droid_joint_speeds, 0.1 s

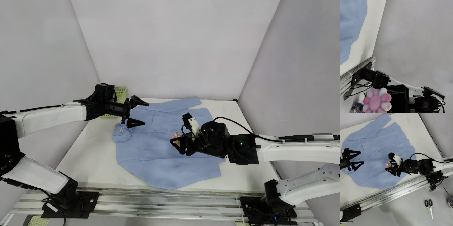R joints 70 75 47 2 13 30, 179 -28 202, 52 74 -43, -65 67 35, 55. L joints -23 82 57 -5 59 -80, 284 124 243, 7 -96 -27, 29 -24 93, 92. Camera -172 4 652, 75 1 -66, 2 -100 2

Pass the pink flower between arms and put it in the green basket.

[-0.49, 0.20, -0.10, 0.77, -0.47, -0.24, 0.46, -0.20, -0.02, -0.29, 0.75, -0.11, -0.56, 0.01]
